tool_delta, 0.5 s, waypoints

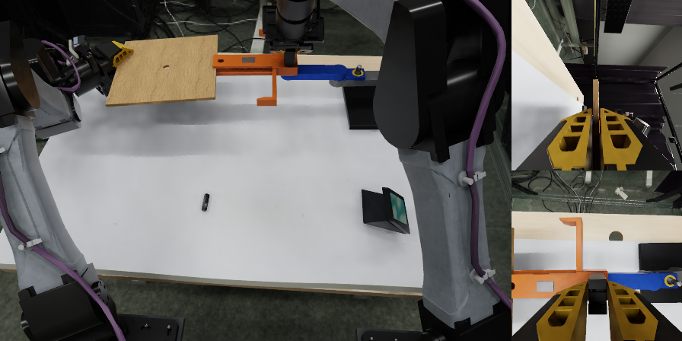R 53 419 587, 1 88 48, 100 0 -2, 20. L -278 461 634, 72 0 69, -3 -100 3, 6. Camera 556, -2 81 58, 100 3 0

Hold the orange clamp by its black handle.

R495498497500497497486 L457500548500494502494
